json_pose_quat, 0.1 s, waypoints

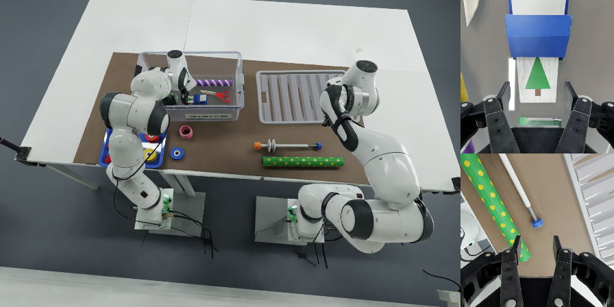R 354 -414 250, -1 0 -100, 94 -33 -1, 45. L 581 302 22, 0 0 -100, -100 -10 0, 67. Camera -240 -4 1171, 39 2 -92, 7 -100 1
{"right": {"position": [0.354, -0.414, 0.250], "rotation": [0.001, -0.815, -0.579, 0.003], "gripper": 0.045}, "left": {"position": [0.581, 0.302, 0.022], "rotation": [0.002, -0.740, 0.673, 0.001], "gripper": 0.067}}

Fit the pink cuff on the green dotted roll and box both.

{"right": {"rotation": [0.003, -0.813, -0.582, -0.001], "gripper": 0.044}, "left": {"position": [0.579, 0.302, 0.022], "rotation": [0.001, -0.745, 0.667, 0.002], "gripper": 0.068}}
